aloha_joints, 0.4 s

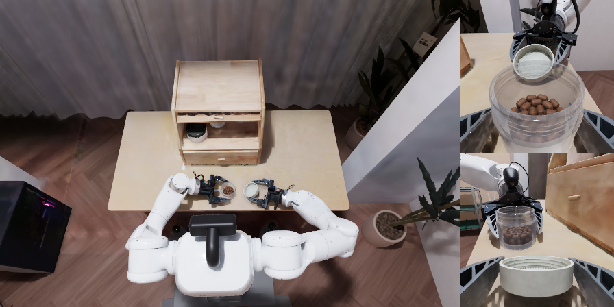R joints -67 -30 20 -75 53 -37 43, 362 -157 31, 31 92 -23, 95 -32 1, 78. L joints 73 -69 -57 -71 -6 -7 -67, 360 -40 21, -5 -92 -39, -100 5 0, 77. Camera -120 -49 1350, 46 -1 -89, -3 -100 -1
[1.283, -1.197, -0.988, -1.238, -0.098, -0.118, -1.166, 0.90, -1.172, -0.525, 0.357, -1.301, 0.920, -0.654, 0.756, 0.91]

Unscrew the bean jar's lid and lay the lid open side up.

[1.283, -1.197, -0.988, -1.238, -0.098, -0.118, -1.166, 0.42, -1.162, -0.495, 0.343, -1.340, 0.858, -0.567, 0.705, 0.44]
